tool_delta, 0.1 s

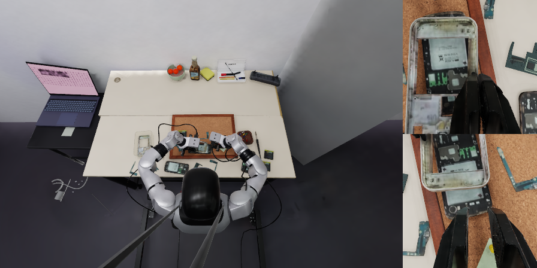R 56 939 385, -62 76 16, 26 0 97, 19. L -46 935 351, 54 83 -11, -18 -1 -98, 1. Camera 1002, -1 90 44, 100 1 0

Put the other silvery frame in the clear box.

R500500500500500500502 L480502482511500482499
